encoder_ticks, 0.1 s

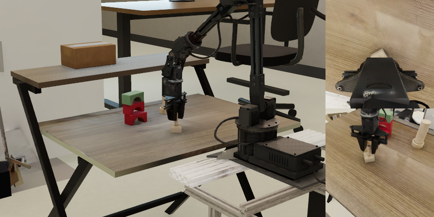R joints 7 3 35 3 51 -14, 257 39 47, -1 1 -100, 32 -95 -2, 20. Camera -773 865 429, 77 -58 -27, -60 -80 0
2130,2084,2452,2087,2627,1893,20

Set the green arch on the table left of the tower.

2128,2063,2441,2082,2654,1843,52
